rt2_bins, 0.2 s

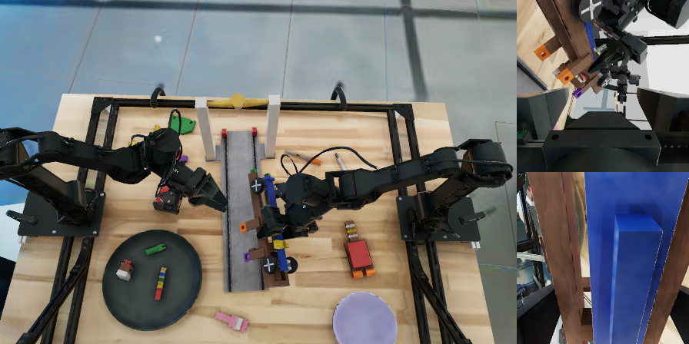R -77 -46 130, -34 68 -65, 13 -65 -75, 68. L -19 68 193, -53 -83 -16, -13 -11 99, 79. Camera -307 -1 1037, 40 -1 -92, 1 -100 2

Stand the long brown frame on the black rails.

0 126 137 135 156 129 132 169 128 128 128 128 128 128 4
